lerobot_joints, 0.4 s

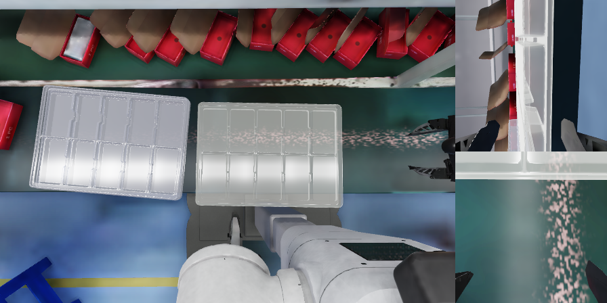R joints -146 -23 121 -119 6 6 67, 215 -275 128, 1 47 -88, 100 -2 0, 82. L joints 148 -100 -100 -66 105 -6 78, 40 169 25, 99 -3 -10, -10 0 -100, 48. Camera 156 194 870, 8 0 -100, -1 -100 0
{"right_j1.pos": -145.6, "right_j2.pos": -23.4, "right_j3.pos": 120.7, "right_j4.pos": -118.8, "right_j5.pos": 5.7, "right_j6.pos": 5.5, "right_j7.pos": 67.2, "right_grip.pos": 100, "left_j1.pos": 148.3, "left_j2.pos": -100.5, "left_j3.pos": -100.5, "left_j4.pos": -66.3, "left_j5.pos": 105.0, "left_j6.pos": -6.0, "left_j7.pos": 78.2, "left_grip.pos": 58}

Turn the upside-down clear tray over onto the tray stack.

{"right_j1.pos": -145.8, "right_j2.pos": -23.3, "right_j3.pos": 120.7, "right_j4.pos": -118.8, "right_j5.pos": 5.8, "right_j6.pos": 5.5, "right_j7.pos": 67.0, "right_grip.pos": 100, "left_j1.pos": 146.8, "left_j2.pos": -100.2, "left_j3.pos": -100.3, "left_j4.pos": -64.4, "left_j5.pos": 105.4, "left_j6.pos": -5.3, "left_j7.pos": 79.0, "left_grip.pos": 59}
